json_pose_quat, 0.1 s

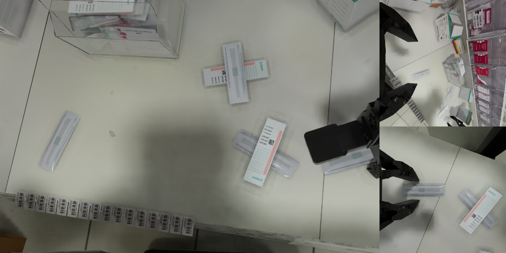R 329 -366 14, 0 0 -100, 95 30 0, 51. L 278 364 189, 64 -48 -60, -56 -83 7, 103. Camera 155 -198 856, 24 17 -95, 5 -98 -17
{"right": {"position": [0.329, -0.366, 0.014], "rotation": [0.001, -0.590, -0.808, -0.002], "gripper": 0.051}, "left": {"position": [0.278, 0.364, 0.189], "rotation": [0.159, 0.858, -0.247, 0.420], "gripper": 0.103}}

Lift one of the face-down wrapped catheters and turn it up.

{"right": {"position": [0.328, -0.367, 0.008], "rotation": [-0.002, -0.589, -0.808, 0.002], "gripper": 0.045}, "left": {"position": [0.291, 0.297, 0.195], "rotation": [0.223, 0.820, -0.325, 0.415], "gripper": 0.099}}
